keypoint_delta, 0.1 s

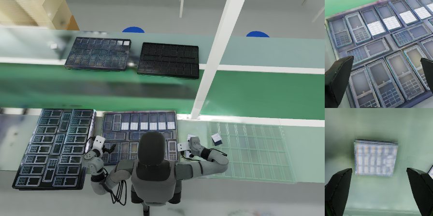R 197 1126 331, 0 100 -1, -2 1 100, 62. L -293 999 343, 34 59 74, 91 0 -41, 82. Camera 1167, 1 87 50, 100 -2 0

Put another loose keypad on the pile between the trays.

R504490528530499500472501498 L500500500500500500500500500
